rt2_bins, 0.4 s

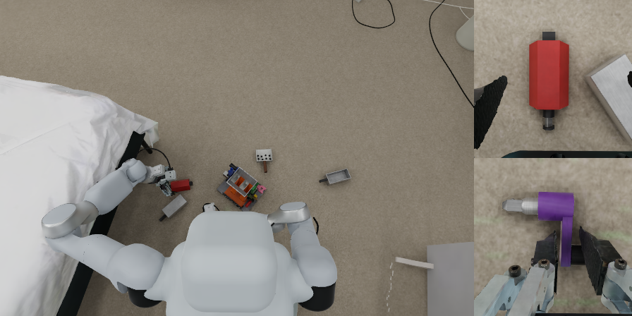R 263 108 13, 32 6 -95, 22 -98 1, 23. L 403 291 115, 7 -42 -91, -98 -17 1, 101. Camera 43 -14 1495, 34 0 -94, 1 -100 0

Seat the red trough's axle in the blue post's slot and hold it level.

0 128 128 128 128 128 128 196 130 140 115 137 129 128 105
